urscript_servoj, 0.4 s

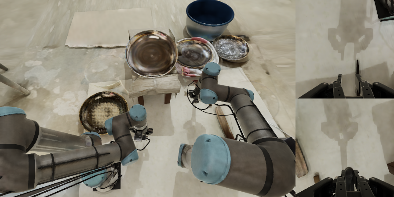R joints 72 -102 130 -120 -90 1, 391 -290 133, 3 0 -100, 32 95 1, 22. L joints 18 -108 144 -126 -90 -59, 215 77 73, 0 1 -100, 23 97 1, 34. Camera -91 39 1000, 52 -2 -86, -7 -100 -2
servoj([1.2597, -1.7757, 2.2652, -2.0902, -1.5684, 0.0179]) # right
rq_move(191) # right
servoj([0.3116, -1.8882, 2.5145, -2.1941, -1.5692, -1.0212]) # left
rq_move(157) # left

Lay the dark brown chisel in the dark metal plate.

servoj([1.3048, -1.7965, 1.8991, -1.7966, -1.5626, -0.0479]) # right
rq_move(254) # right
servoj([0.4817, -1.7375, 2.5455, -2.3761, -1.5689, -0.8866]) # left
